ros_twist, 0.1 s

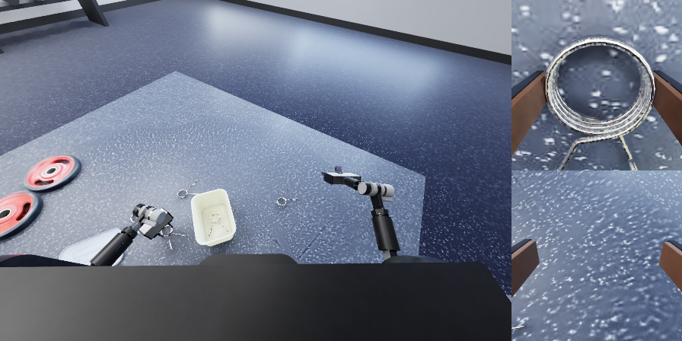R 690 -456 233, 72 2 -69, 1 -100 -2, 74. L 439 466 17, 0 0 -100, 81 -59 0, 59. Base. Camera 136 -1 1028, 58 -3 -81, -1 -100 3

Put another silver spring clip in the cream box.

right_twist: {linear: {x: 0.000, y: 0.000, z: 0.000}, angular: {x: 0.00, y: 0.00, z: 0.00}}
right_gripper: {position: 0.074}
left_twist: {linear: {x: -0.003, y: -0.001, z: 0.107}, angular: {x: 0.01, y: 0.02, z: -0.03}}
left_gripper: {position: 0.018}
cmd_vel: {linear: {x: 0.000, y: 0.000}, angular: {z: 0.00}}
